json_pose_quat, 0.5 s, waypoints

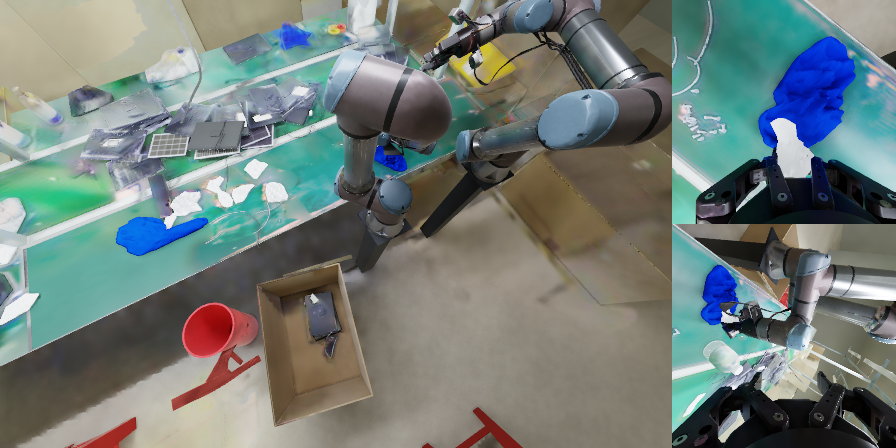R 326 -6 1147, 17 91 -37, -39 41 83, 87. L 343 115 815, 24 1 -97, -60 79 -14, 41. Camera -263 629 1728, 34 -17 -93, -46 -89 0
{"right": {"position": [0.326, -0.006, 1.147], "rotation": [0.181, -0.121, 0.819, 0.532], "gripper": 0.087}, "left": {"position": [0.343, 0.115, 0.815], "rotation": [0.115, -0.325, 0.938, -0.036], "gripper": 0.041}}

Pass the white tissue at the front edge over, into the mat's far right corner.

{"right": {"rotation": [0.181, -0.121, 0.819, 0.531]}, "left": {"position": [0.343, 0.115, 0.829], "rotation": [0.115, -0.325, 0.938, -0.038], "gripper": 0.001}}
